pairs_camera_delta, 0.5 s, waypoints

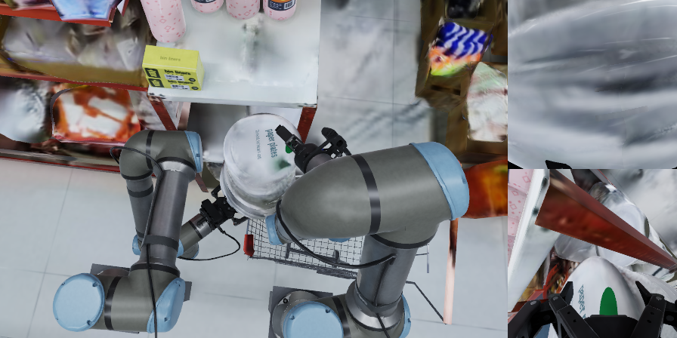R 95 -92 1067, -38 -49 78, 61 50 61, 88. L -21 77 1274, 79 -56 25, 61 76 -23, 88. Camera 893, 0 -29 -96

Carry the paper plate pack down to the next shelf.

R: position x=-22 y=-3 z=+26 rotation rx=+1.7 ry=-0.2 rz=-0.2 | L: position x=-21 y=-1 z=+27 rotation rx=-0.5 ry=-0.2 rz=-0.5
